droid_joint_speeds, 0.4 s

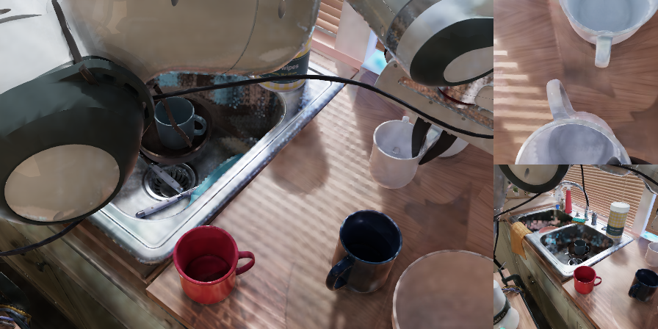R joints -24 28 -4 -84 7 112 12, 625 -300 120, 1 10 -100, 5 -99 -9, 6. Camera 75 -394 716, 50 38 -78, 61 -79 0

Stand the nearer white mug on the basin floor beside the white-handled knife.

[0.00, 0.01, 0.00, 0.01, 0.00, 0.00, 0.00, 1.00]
